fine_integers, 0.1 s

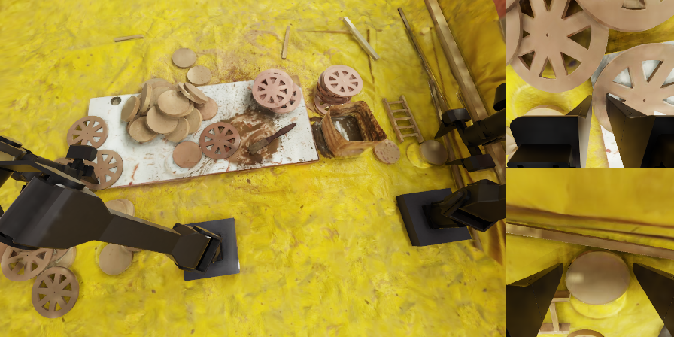R 191 -434 -12, -2 5 -100, -100 1 2, 86. L 206 621 26, 1 0 -100, 98 -20 1, 13. Camera 14 189 609, 30 -3 -95, -13 -99 -1
19111,-43363,-1208,-21968,22137,711,8550,20618,62148,2599,24314,19839,135,1300

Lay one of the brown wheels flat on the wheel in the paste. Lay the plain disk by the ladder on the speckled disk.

19173,-43076,-1850,-22034,22108,694,8314,20619,62149,2601,24303,19838,139,0
